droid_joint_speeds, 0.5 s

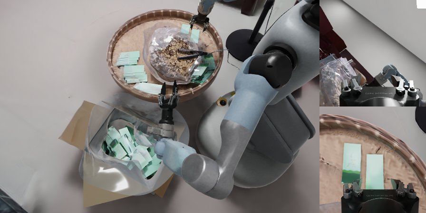R joints 13 59 -55 90 153 22 85, 526 -125 490, 19 -12 -98, -79 -61 -8, 68. L joints 106 -24 -24 -90 -111 -18 82, 289 318 617, 66 -67 33, -64 -29 71, 70. Camera -78 682 1406, 35 -29 -89, -65 -76 -1

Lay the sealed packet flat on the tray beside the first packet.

[0.08, -0.24, 0.07, 0.36, 0.03, 0.08, -0.07, 0.34, 0.00, 0.00, 0.00, 0.00, 0.00, 0.00, 0.00, 0.32]
